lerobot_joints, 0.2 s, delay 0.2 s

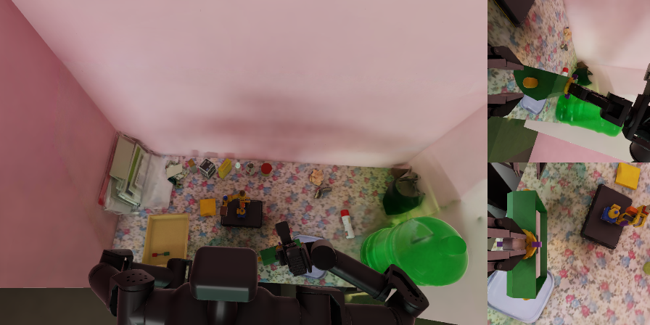R joints -3 -74 35 -147 -120 45 -70, 209 -198 195, 23 9 -97, 36 -93 0, 16. L joints -25 46 -106 -107 27 -24 21, 159 -57 134, 37 -91 -21, -91 -40 14, 34. Camera 65 -43 1399, 40 2 -92, 6 -100 1
{"right_j1.pos": -2.5, "right_j2.pos": -73.5, "right_j3.pos": 34.6, "right_j4.pos": -146.6, "right_j5.pos": -119.6, "right_j6.pos": 45.0, "right_j7.pos": -70.3, "right_grip.pos": 15, "left_j1.pos": -25.4, "left_j2.pos": 46.2, "left_j3.pos": -106.5, "left_j4.pos": -107.2, "left_j5.pos": 27.1, "left_j6.pos": -23.6, "left_j7.pos": 21.5, "left_grip.pos": 32}

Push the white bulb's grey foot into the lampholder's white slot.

{"right_j1.pos": -2.4, "right_j2.pos": -72.6, "right_j3.pos": 35.1, "right_j4.pos": -146.3, "right_j5.pos": -120.7, "right_j6.pos": 43.8, "right_j7.pos": -71.9, "right_grip.pos": 0, "left_j1.pos": -24.1, "left_j2.pos": 41.7, "left_j3.pos": -105.4, "left_j4.pos": -93.6, "left_j5.pos": 9.3, "left_j6.pos": -34.3, "left_j7.pos": 26.3, "left_grip.pos": 33}
